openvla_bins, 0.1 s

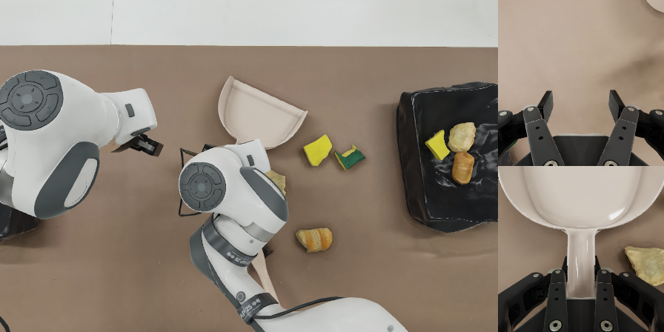R -32 -20 782, 11 -15 98, 90 43 -3, 30. L -236 -55 687, 0 5 100, 90 43 -2, 67. Camera 856, 3 -12 -99

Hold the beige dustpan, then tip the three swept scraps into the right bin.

128 128 130 128 128 128 0 128 128 128 128 128 128 197
